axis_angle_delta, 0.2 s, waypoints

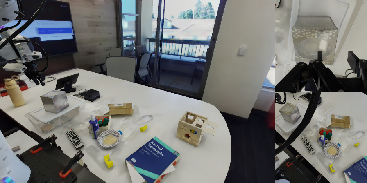R 390 457 328, 20 4 -98, -21 98 0, 49. Camera -12 -520 669, 78 44 -43, 49 -87 0

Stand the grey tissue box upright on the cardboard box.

position: 1.6 1.7 -2.4; rotation: 0.28 -0.14 -0.95 1.0; gripper: 4.5
